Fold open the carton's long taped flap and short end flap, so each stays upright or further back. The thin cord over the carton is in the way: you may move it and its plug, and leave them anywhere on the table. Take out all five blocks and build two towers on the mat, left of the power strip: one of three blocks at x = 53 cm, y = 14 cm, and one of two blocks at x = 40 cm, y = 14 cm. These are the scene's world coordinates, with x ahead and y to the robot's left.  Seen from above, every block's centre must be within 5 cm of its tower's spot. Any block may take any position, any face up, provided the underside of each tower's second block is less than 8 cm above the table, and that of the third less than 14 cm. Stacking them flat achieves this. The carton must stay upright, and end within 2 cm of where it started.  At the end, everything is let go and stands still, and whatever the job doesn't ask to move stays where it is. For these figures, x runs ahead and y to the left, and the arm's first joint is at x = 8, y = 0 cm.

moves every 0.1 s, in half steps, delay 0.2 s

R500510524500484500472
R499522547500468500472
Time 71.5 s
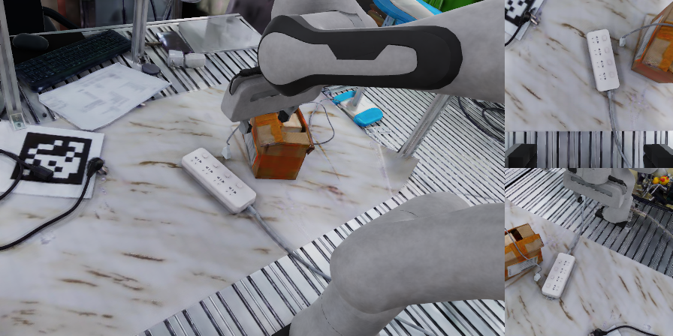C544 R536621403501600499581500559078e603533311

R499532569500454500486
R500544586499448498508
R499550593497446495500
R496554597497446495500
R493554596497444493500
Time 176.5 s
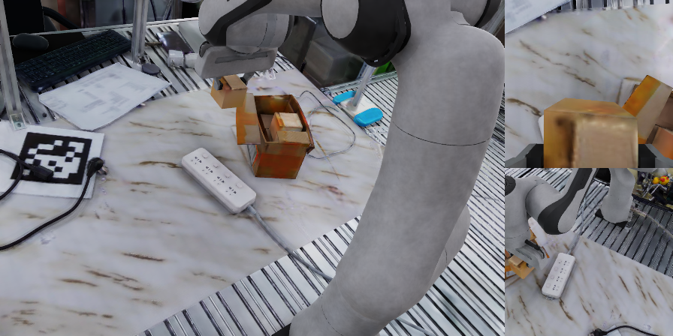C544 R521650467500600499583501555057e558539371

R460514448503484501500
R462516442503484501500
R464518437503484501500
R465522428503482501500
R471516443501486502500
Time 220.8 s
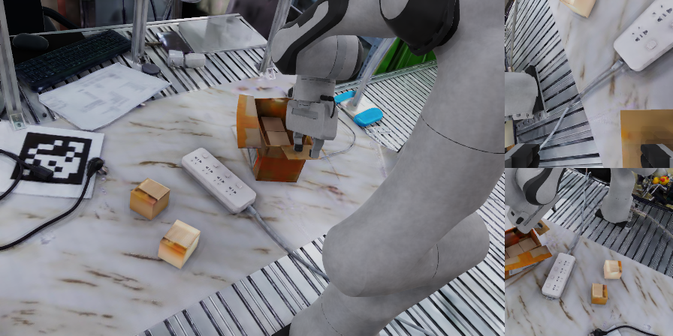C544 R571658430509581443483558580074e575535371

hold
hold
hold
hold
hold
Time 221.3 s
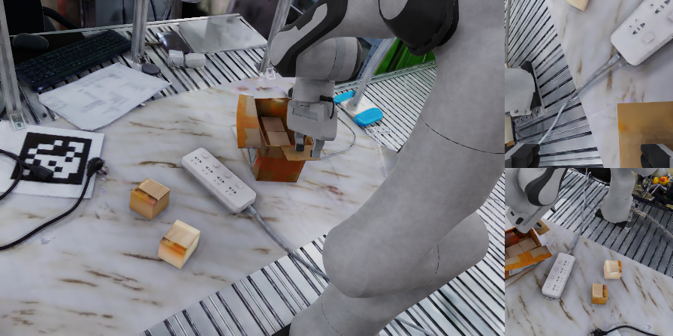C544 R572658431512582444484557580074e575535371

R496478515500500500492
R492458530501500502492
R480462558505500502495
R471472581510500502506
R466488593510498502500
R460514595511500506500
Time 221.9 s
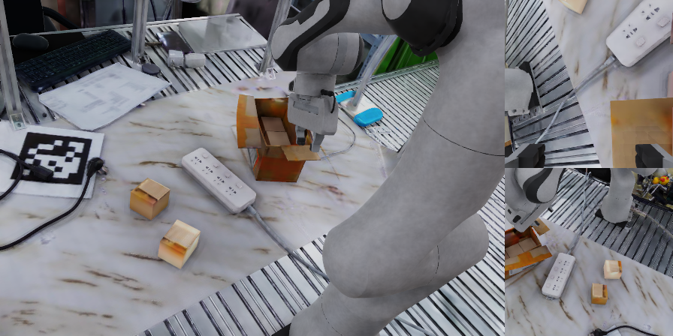C544 R571655435511584447483554583066e575534370

R460538595510500507500
R460554589509502509500
R466556569503502507500
R468556559502502510500
R471552551501502511500
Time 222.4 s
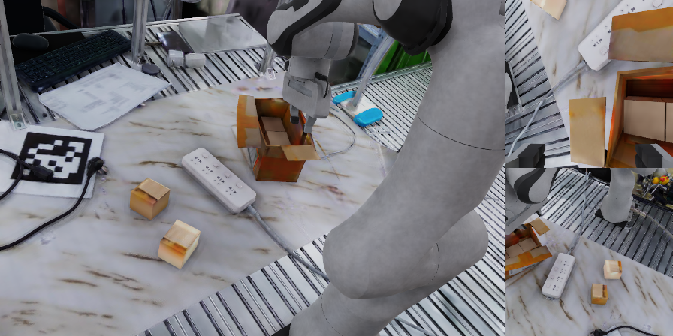C544 R567654448511590457482544588066e573536373

R472546548501502513500
R474542545501500513500
R476540540500500513500
R479538536499500512500
R480538533499500512500
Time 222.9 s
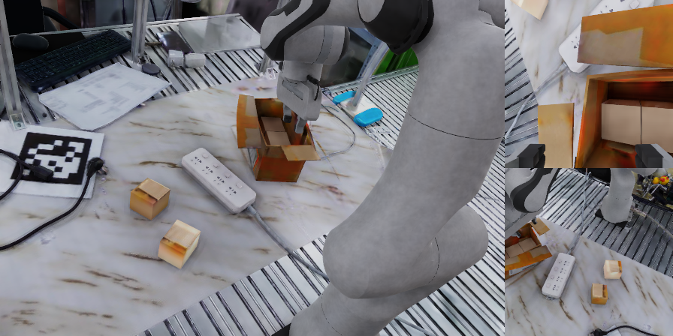C544 R564659454509592462482539590066e571539378

R481536535499498512500
R481538535499498512500
R481534531497498512500
R483530525496500511500
R486528522494500511500
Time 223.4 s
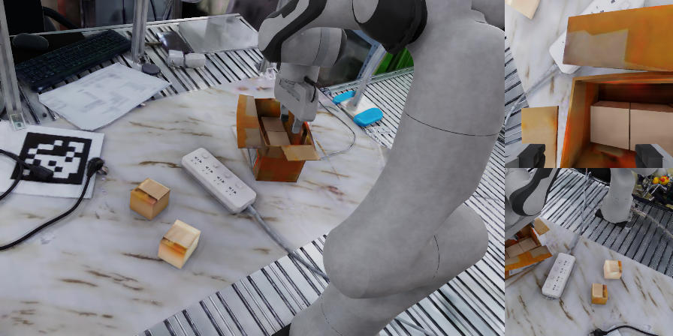C544 R563661457508593464481536591066e570540380

R486526522494500511500
R488524521494500511500
R488524521496500511500
R490522518494500507500
R495518513
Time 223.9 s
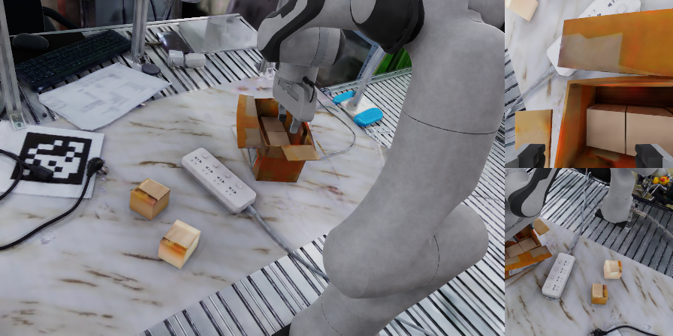C544 R562663458505593464480536591066e570542382

R496512506
hold
R498494496
R499488494
R500488496
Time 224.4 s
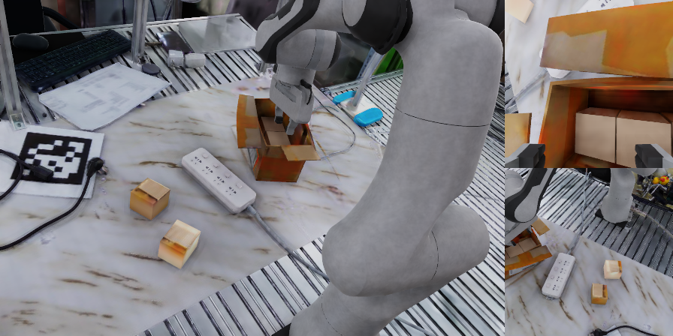C544 R561666460503592462479538590066e569544385

R501490493
R501492493
R501492493
R501492493
R501492493
R501494493
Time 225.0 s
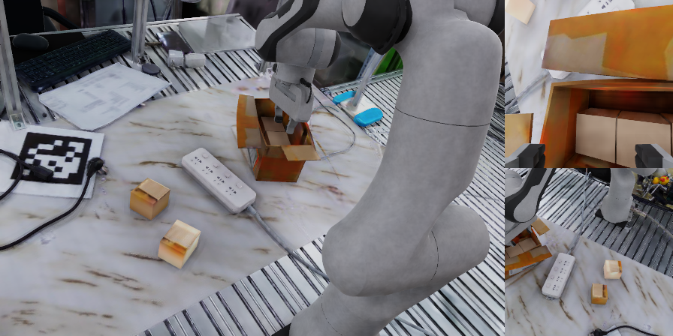C544 R561666460503592462479538590066e569544385

R501498493
R503500492
R502502495
R501504497
hold
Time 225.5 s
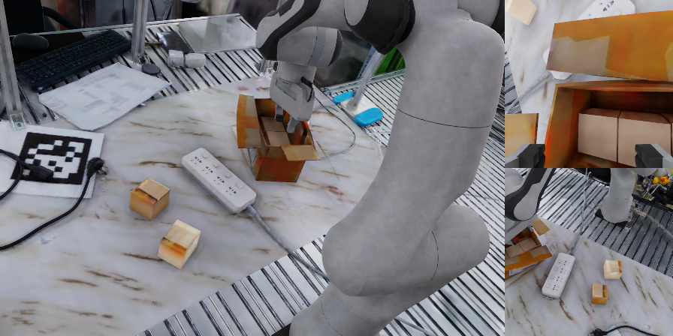C544 R561665460503592462479538590066e570544385

hold
hold
hold
hold
hold
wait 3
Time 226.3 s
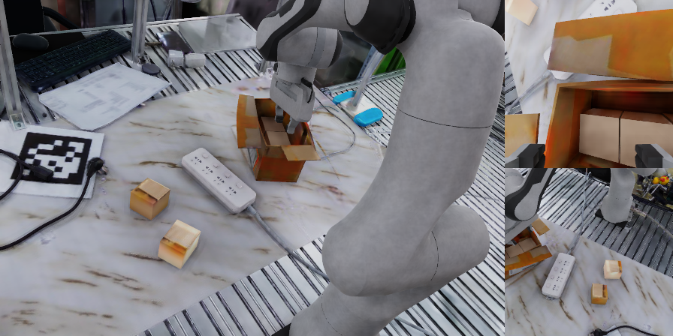C544 R561665460503592462479538590066e570544385

hold
R490520498498500501500
R480540496495500503500
R471558494492502506500
R465568496490502507500
R470566501490502507500
R475562507492500506500
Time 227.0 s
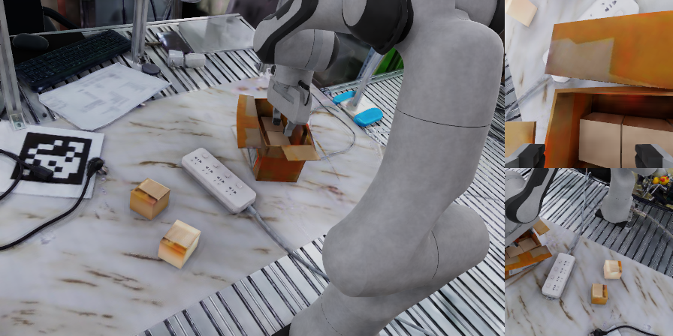C544 R559668458502592460479539590066e569545386

R479552512494500505500
R482542517496500506500
R484536518498498505500
R487534519498498505500
R489532518498498505500
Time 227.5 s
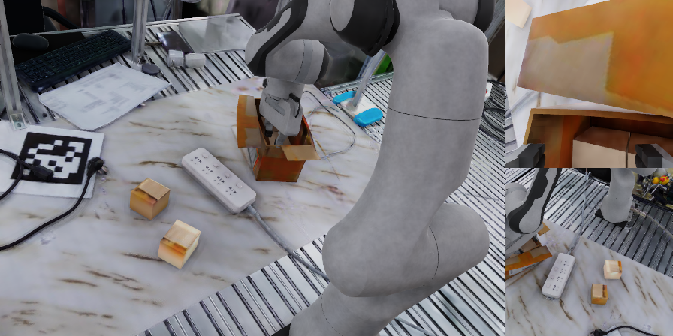C544 R556676456501591458480541589066e567548389

R489532518498498505500
R489534518496498506500
R489534518496498506500
R489530518496498506500
R490524518498498505500
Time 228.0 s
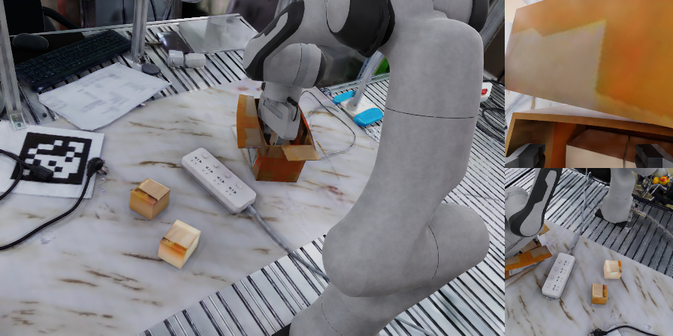C544 R556679456501591458480542589066e566550391

R490520518499498507500
R490516518499498507500
R490516518497498508500
R490516516496498506500
R491514515496500506500
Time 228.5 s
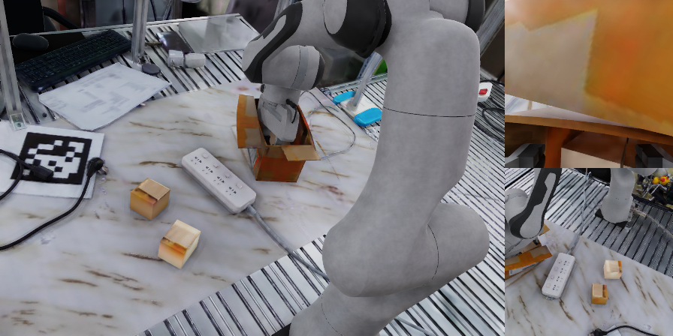C544 R556680457501591458479541589066e566551392

R496512511
R501506506
hold
R501494497
R498492496
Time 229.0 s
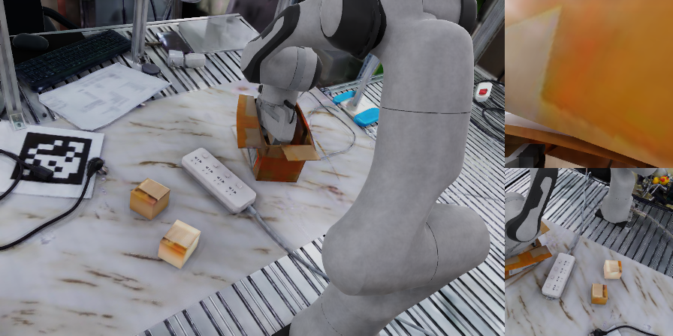C544 R555683459499590457478542588066e566553394

R497492495
R497494495
R500494496
R500494496
R500494496
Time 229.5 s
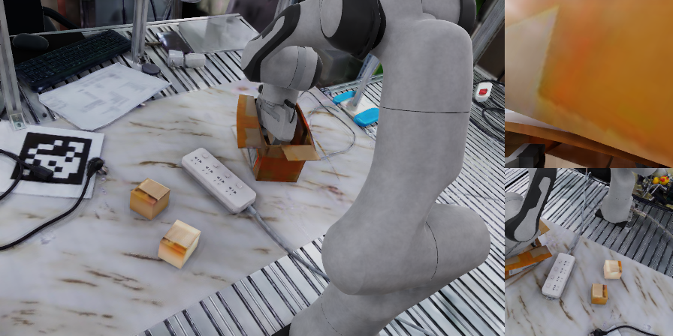C544 R555683459498590456478542588066e566554395

R500494496
R500494496
R505494497
R510494498
R514496498
R522498499
R524498500
R526498499
R526498499
R526498499
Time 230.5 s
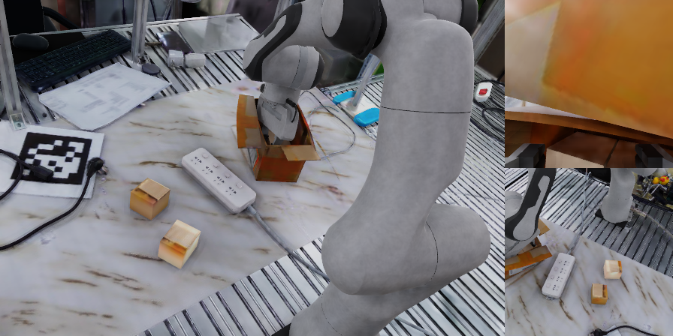C544 R557682459498590457479542588066e567554395

R523498498
R519500498
R516500497
R514500496
R512500497
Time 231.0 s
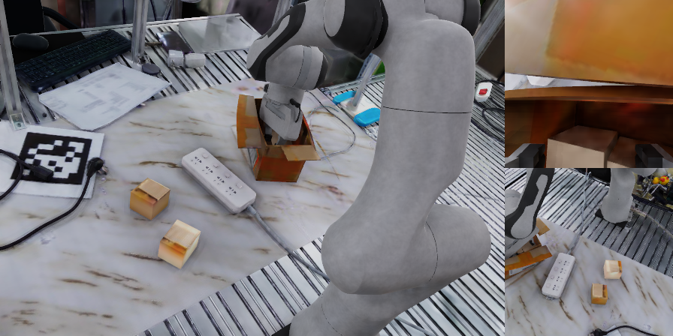C544 R558682460498590457479542588066e567553395

R512500497
R512500497
R509500496
R507500497
R505500496
hold
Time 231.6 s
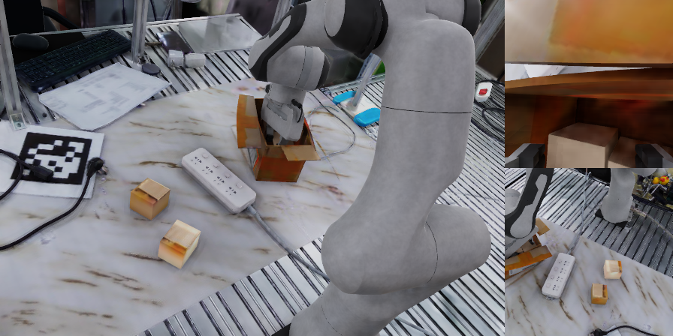C544 R560682460498590456479542588066e568553395

hold
hold
hold
hold
R496492502
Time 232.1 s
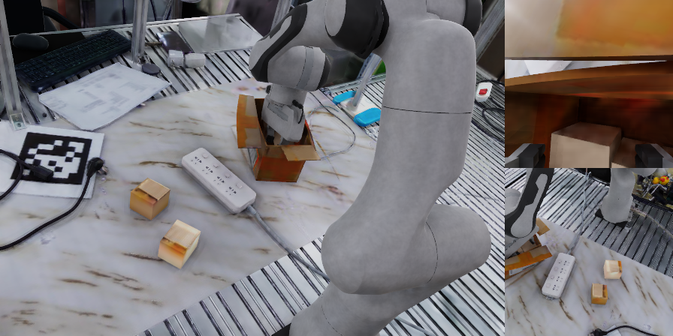C544 R560682459498590456478542588066e568553394

R494486501
R494478501
R493474499
R499474498
R505476497
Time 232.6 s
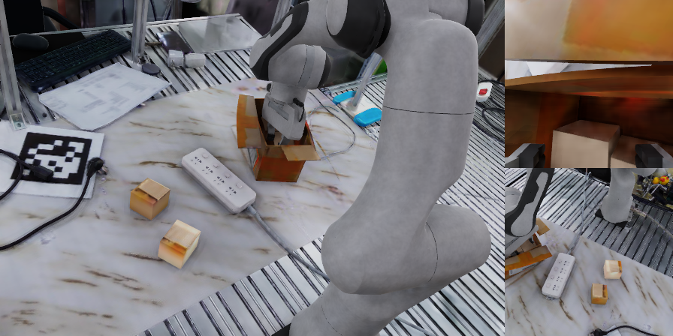C544 R560680460498590457478541588066e568552394

R513484499500500496500
R518492501499500494500
R513496500499502494500
R513500500499502494500
R513502500498502492500
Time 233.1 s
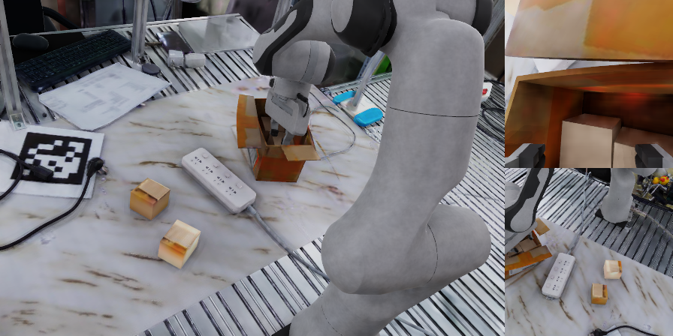C544 R562677460500591458477541588066e569550392

R512502501498502492500
R507504501499504494500
R503506501498504496500
R498510501499504498500
R494512501498504501500
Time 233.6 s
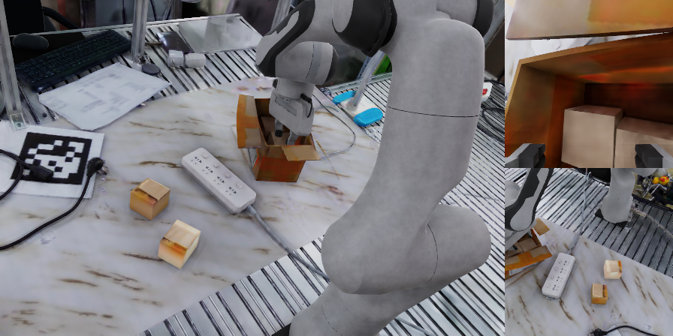C544 R565677460502591458477541588066e569550392

R494512501
R493510503
R493510503
R493510503
R493510503
R493510503
R493510503
R493510503
R493510503
R494510505
R494508505
R494504507
R498502510
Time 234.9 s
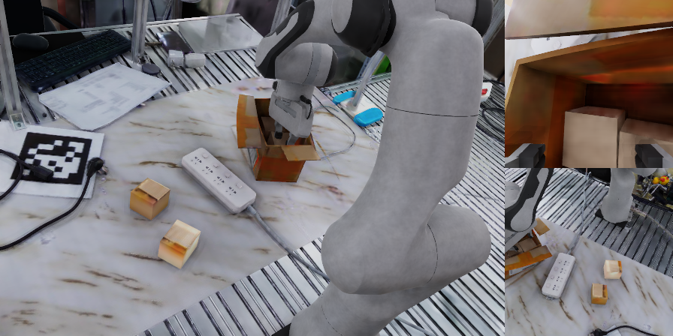C544 R564678459501590457478542588066e569551392

R498500510
R500498509
R500500504
hold
hold
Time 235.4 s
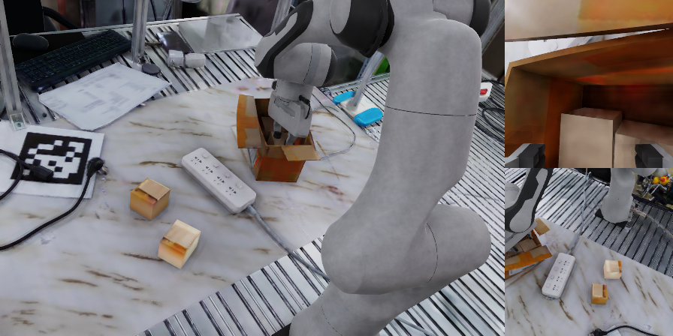C544 R564678460501590457479542588066e569551393

hold
R499504498
R499508498
R500512500
R500514500
R501516502
R499516503
R499518503
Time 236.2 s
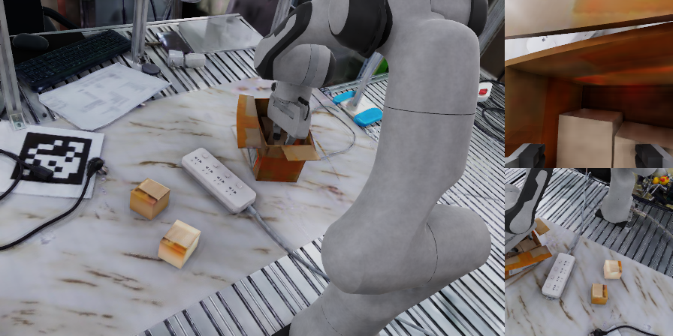C544 R564680460501590457479543588065e569552394

R499524503
R499524503
R499524503
R499524503
R499524503
R501522502
R501522502
R501522502
R501522502
R501522502
R501522502
R501522502
R501522502
R501522502
R496522502
R494522501
R491522500
R488522499
R484522499
R481522498
R479522497
R478524495
R477524493
R477524493
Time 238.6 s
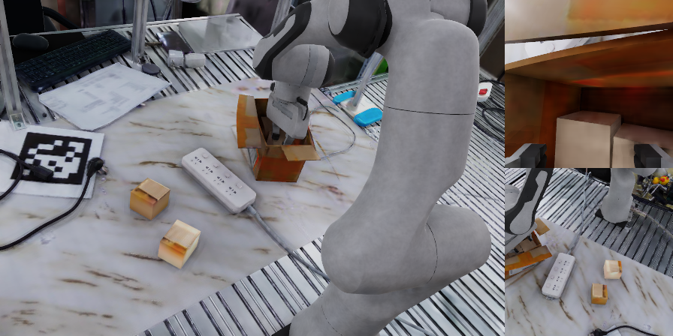C544 R563680460501590457479542588064e569552394

R477524493
R478524490
R480524490
R482524490
R484524490
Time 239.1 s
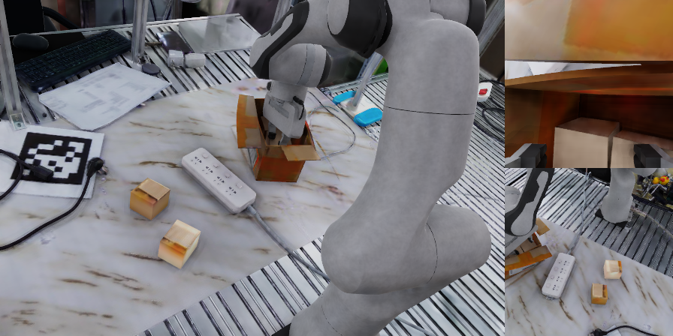C544 R560680460500590457479542588063e568552394

R486522489
R488522488
R488522488
R493520490
R498518490
